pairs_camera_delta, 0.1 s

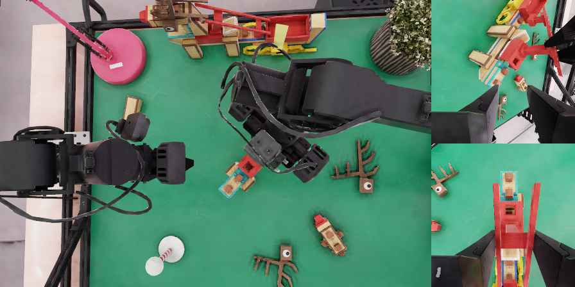R 89 12 604, -22 42 88, -71 -68 15, 34. L -59 37 583, 74 3 67, 67 -4 -74, 28. Camera 822, -13 -5 -99

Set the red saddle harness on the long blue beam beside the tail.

R: position x=+0 y=-1 z=+1 rotation rx=+0.6 ry=+0.0 rz=-0.1 grip=-14 | L: position x=+0 y=+0 z=+0 grip=+1
